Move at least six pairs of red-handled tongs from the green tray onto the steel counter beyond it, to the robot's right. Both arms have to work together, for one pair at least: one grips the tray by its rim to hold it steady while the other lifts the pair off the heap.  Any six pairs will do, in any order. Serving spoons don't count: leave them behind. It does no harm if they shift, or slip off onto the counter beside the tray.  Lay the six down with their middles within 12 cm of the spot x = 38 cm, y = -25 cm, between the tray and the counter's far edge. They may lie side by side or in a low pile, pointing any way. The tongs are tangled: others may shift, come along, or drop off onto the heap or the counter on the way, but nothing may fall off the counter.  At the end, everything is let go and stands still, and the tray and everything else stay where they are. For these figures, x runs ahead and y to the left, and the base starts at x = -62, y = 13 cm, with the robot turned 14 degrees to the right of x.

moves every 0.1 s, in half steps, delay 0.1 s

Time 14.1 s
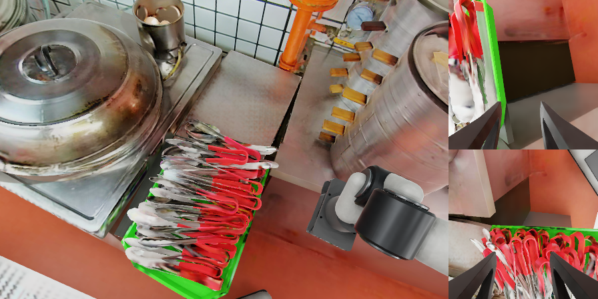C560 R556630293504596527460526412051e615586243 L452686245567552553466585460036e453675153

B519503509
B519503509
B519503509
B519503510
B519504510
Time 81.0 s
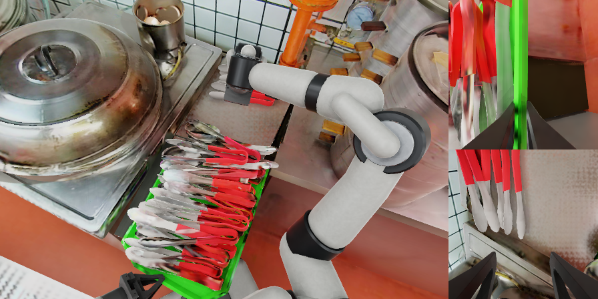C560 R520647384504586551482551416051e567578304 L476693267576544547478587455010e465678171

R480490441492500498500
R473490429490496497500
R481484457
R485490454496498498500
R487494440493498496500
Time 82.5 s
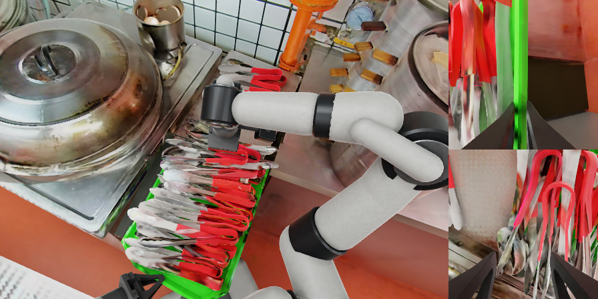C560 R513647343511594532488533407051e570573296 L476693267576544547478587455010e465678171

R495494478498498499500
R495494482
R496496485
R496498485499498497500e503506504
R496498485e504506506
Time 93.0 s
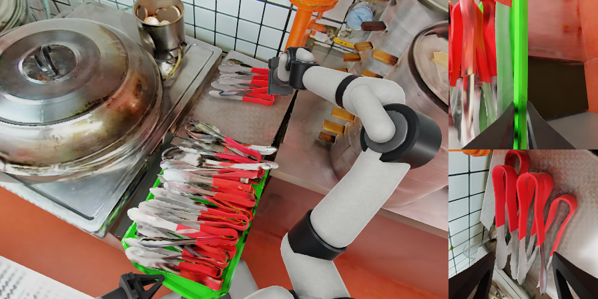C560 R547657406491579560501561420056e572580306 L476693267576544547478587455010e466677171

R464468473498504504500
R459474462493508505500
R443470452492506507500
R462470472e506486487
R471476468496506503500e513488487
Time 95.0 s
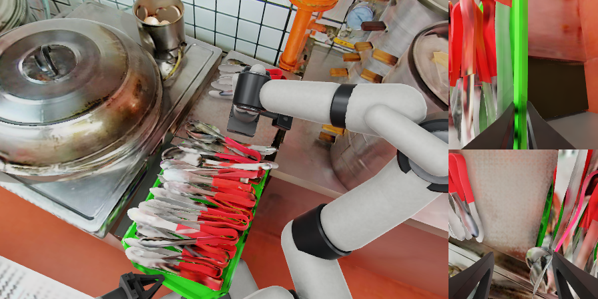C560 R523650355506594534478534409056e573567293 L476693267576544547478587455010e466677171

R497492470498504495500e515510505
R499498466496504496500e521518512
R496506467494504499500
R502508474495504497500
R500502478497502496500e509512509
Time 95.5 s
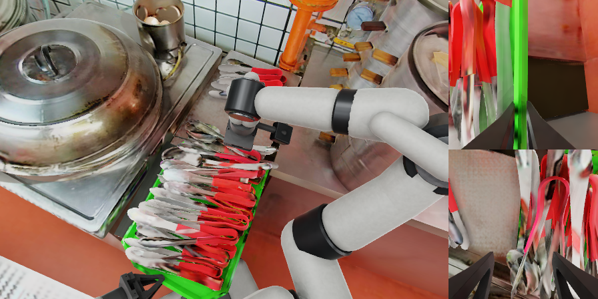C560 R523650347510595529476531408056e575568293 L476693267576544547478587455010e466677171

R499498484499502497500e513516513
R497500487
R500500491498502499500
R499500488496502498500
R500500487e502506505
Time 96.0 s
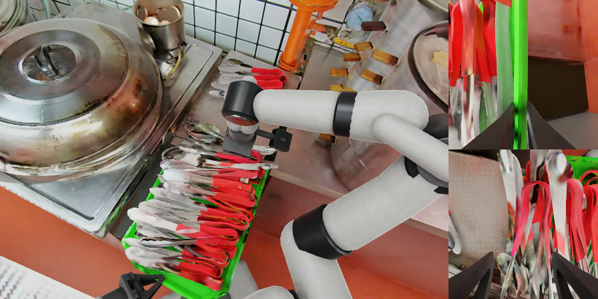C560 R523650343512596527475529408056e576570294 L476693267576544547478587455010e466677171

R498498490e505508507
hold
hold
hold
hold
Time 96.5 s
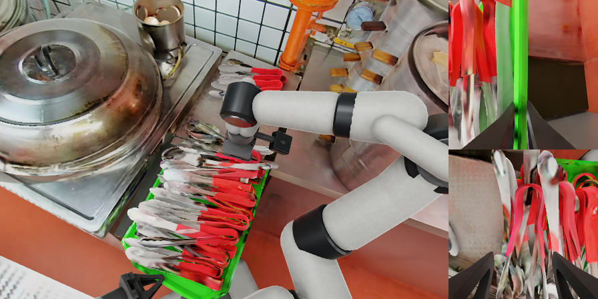C560 R523650341513595527475530408056e576571295 L476693267576544547478587455010e466677171

hold
R505528503
R513556504500498500500
R513562500
R511554505
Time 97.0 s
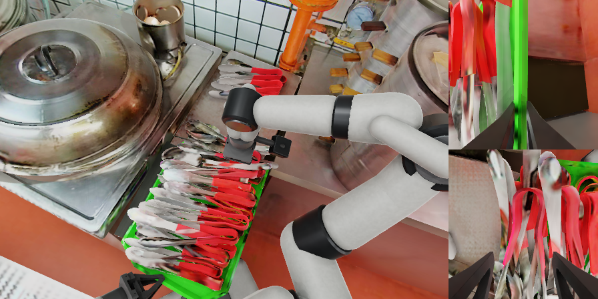C560 R525659342513595527476529407056e577574297 L476693267576544547478587455010e466677171

R505546513
R503534513e509530522
R505528507e510530521
R502510505500500500460
R500500504500500500460
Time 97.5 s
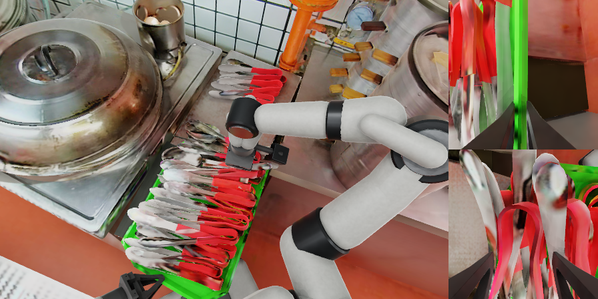C560 R526666344513595527476530408040e579579301 L476693267576544547478587455010e466677171

R497498501500500500460
R498498499500500500461
R497498501500500500461
R497498501499500502461
R495474493
R493452488
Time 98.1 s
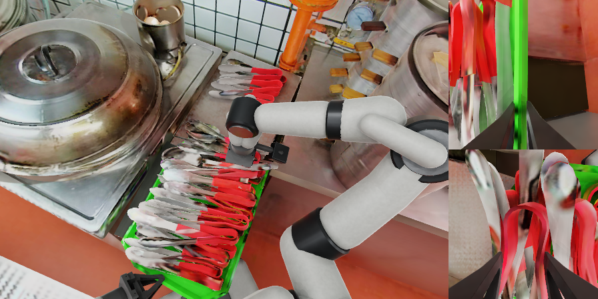C560 R526664343513595527476529407039e579578300 L476693267576544547478587455010e466677171

R490438488
R492440494501502503490
R502448519503504504490
R507450539502504505490
R505470531
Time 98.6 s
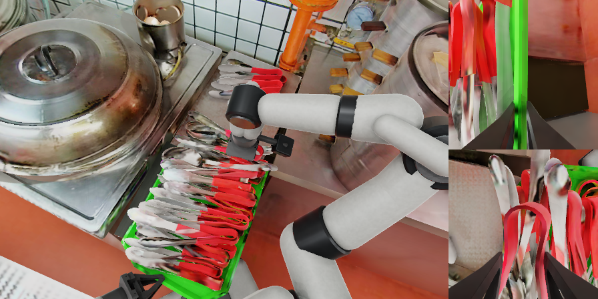C560 R526651346512595528474530408039e580576298 L476693267576544547478587455010e466677171

R498492508
R499502497
hold
hold
hold
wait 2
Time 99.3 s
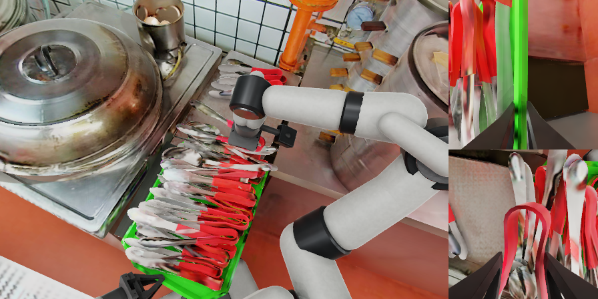C560 R526651347511596528473530408039e581577298 L476693267576544547478587455010e466677171

hold
hold
R504498529504504500490
R509496558507506499490
R515496574509508500490
R516500572508510502490
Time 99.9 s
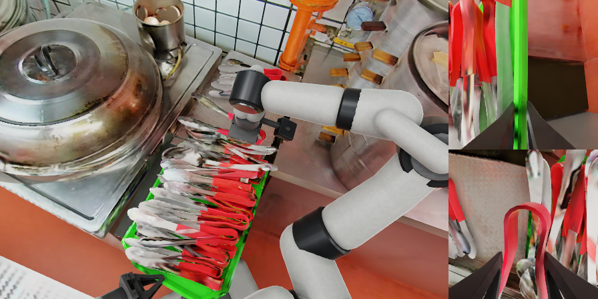C560 R528649357512594532470534411039e579578300 L476693267576544547478587455010e466677171

R516502572508510502490
R515500574510508503490
R518502571508508502490e479498512
R521502571508508502490e476498513
R520498572511508501490
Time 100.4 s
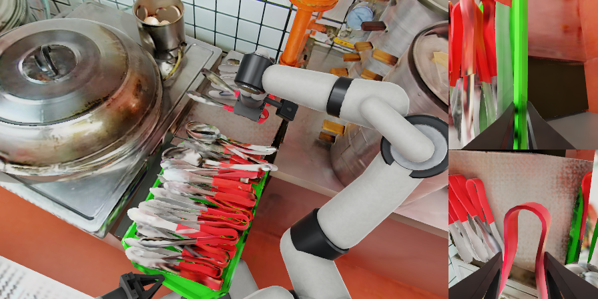C560 R531650374513592537464539416039e575580304 L476693267576544547478587455010e466677171

R523500571511506496490
R529506572510502494490
R528508570510502494490
R532506567512500490490
R533506568511498487490
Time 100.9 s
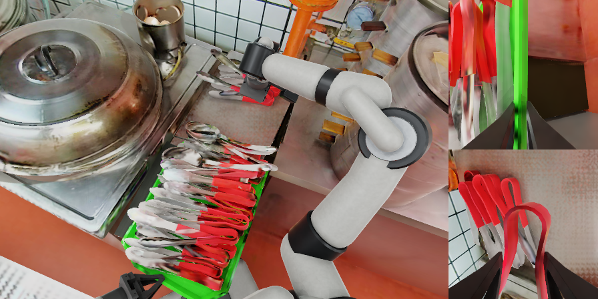C560 R538650393518586547465550421039e569583308 L476693267576544547478587455010e466677171

R534508566511498487490
R536510567512498488490
R537512565512498488490
R538510563511500487490
R533524559510500489490
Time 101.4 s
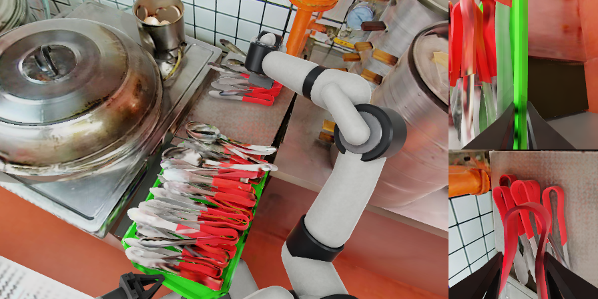C560 R547653409526579555471561426039e563589313 L476693267576544547478587455010e466677171

R525534553509498491490e487548527
R519536538505498494490e500548522
R519552525
R512562521
R508544515
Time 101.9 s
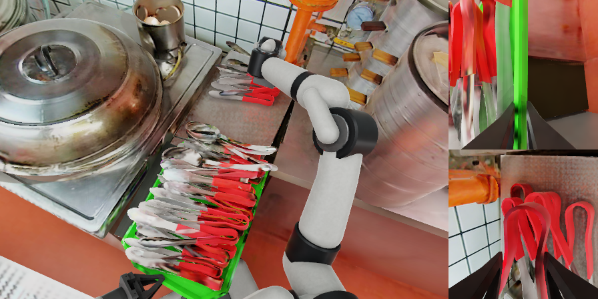C560 R550663417528577558474564428039e559597317 L476693267576544547478587455010e466677171

R507534508
R505520512
R504508511503500499520e507516504 L500498500500500500527
R504504506503500499520e508510502 L500498500500500500527
R505498503503500499519 L501498498502502501521
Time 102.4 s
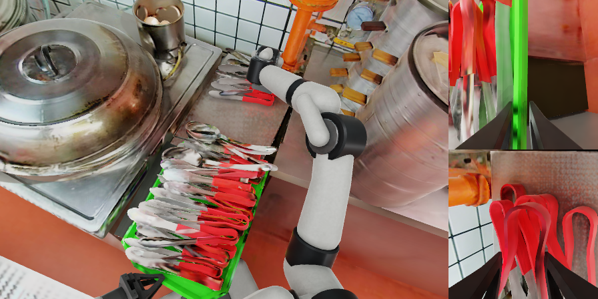C560 R550670418527577558475564427056e559602319 L476693267576544547478587455033e466677171

R511496501
R510496503
R507494504
R507494504
R501470489 L483488489
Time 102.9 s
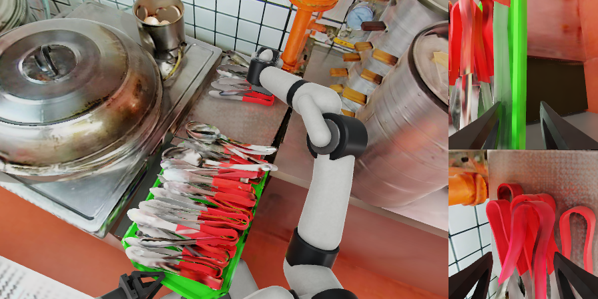C560 R550670418527577558474563427058e560601318 L476693267576544547478587455036e465676171

R495450478 L470480480
R490444484 L474484480
R494446495 L483488480
R501460494 L482488482
R501468494 L483490485
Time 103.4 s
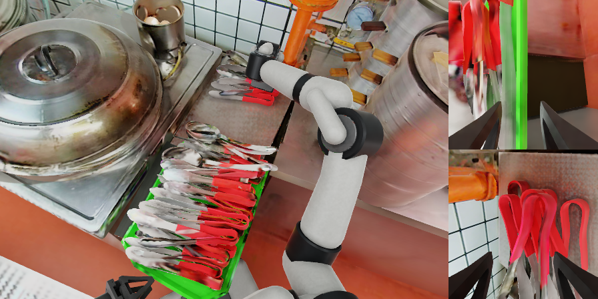C560 R548660414528576559475565428058e562594316 L469689263576544548478587456036e461673169

R503476495 L488492488
R502476496 L490492488
R504480497 L494494490
R505484498 L495496491
R506486496 L495496491
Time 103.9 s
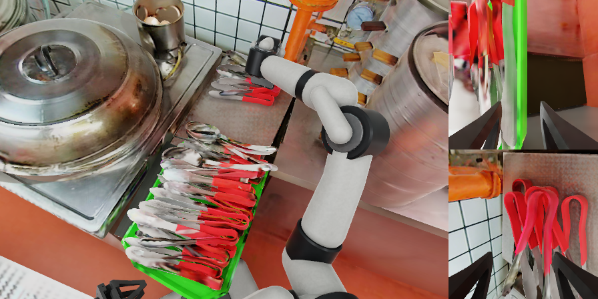C560 R547656412527576558475564428058e562591314 L466687261576544548478587456036e459670168

R506486496 L495496493
R505484498 L495496493
R505486498 L495496493
R507490499 L498498495
R506496501 L502500496
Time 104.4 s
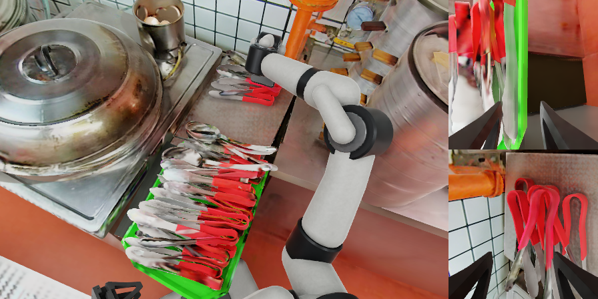C560 R547653412527576559475564428058e562590314 L464686261576543548478587456036e458669167

R506496501 L502500496
R506496501 L502500496
R506498501 L502500496
R508496502 L502500496
R508498502 L502500496
R506496501
R506496501
R508496502
R506496501
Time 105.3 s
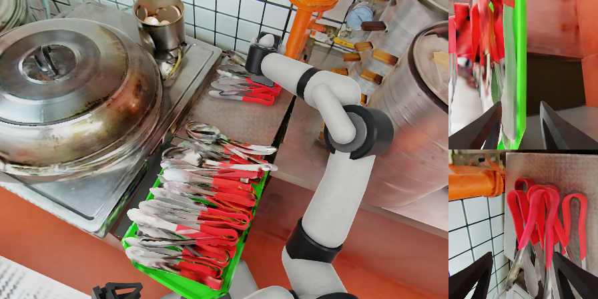C560 R547653412527576558475564428058e562590314 L465686260576544547478587456036e458669167

R506496501
R508496502
R508496502
R506496501
R506496501
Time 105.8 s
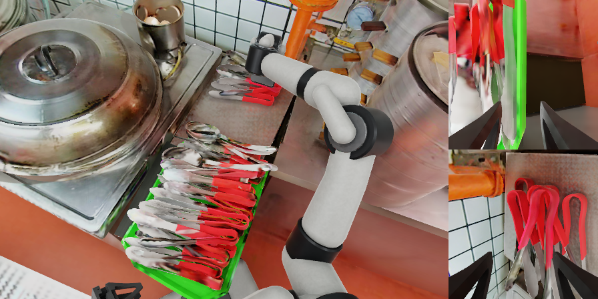C560 R547653412527576558475564428058e562590314 L465686260577544547478587456036e458669167

R506496501
R506496501
R506496501
R505496503
R504498502
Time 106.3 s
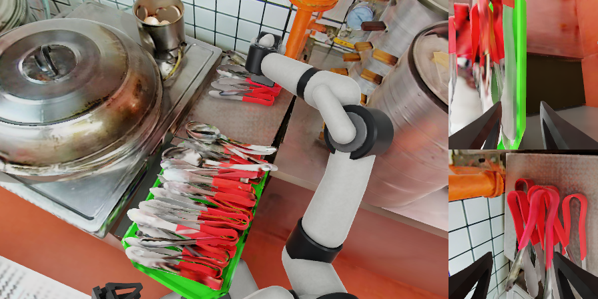C560 R547653412528576558475564428058e562590314 L465686260577544547478587456036e458669167

done
